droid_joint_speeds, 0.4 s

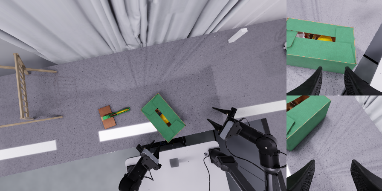R joints -8 70 -67 41 61 -84, 316 -203 196, 54 50 -68, 82 -49 29, 59. L joints -21 57 -52 -38 49 48, 222 107 174, 46 -65 -61, -81 -59 2, 34. Camera 430 129 867, 8 -1 -100, -20 -98 0

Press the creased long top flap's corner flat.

[0.00, 0.01, -0.01, 0.00, 0.01, 0.00, 0.40, 0.07, -0.17, -0.02, 0.31, 0.08, -0.41, 0.52]
